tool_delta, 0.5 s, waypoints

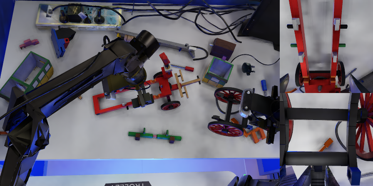R 379 753 234, -27 96 7, 28 1 96, 22. L 53 762 335, 27 96 7, -21 -1 98, 88. Camera 856, 5 92 38, 100 -6 0

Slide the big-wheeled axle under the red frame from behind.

R500500500500500500478 L501499534501501501500
